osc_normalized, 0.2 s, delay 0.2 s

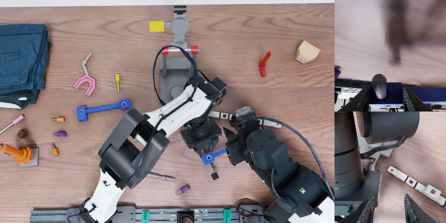R 224 -112 180, 72 32 -61, 41 -91 1, 29. L 187 -57 60, -51 -22 -83, 40 -92 0, 31. Camera 22 55 891, 33 0 -94, -1 -100 0

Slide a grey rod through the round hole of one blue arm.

[0.051, -0.176, 0.039, 0.018, -0.019, -0.167, 0.36, 0.000, -0.046, -0.009, 0.003, -0.014, -0.029, 0.55]
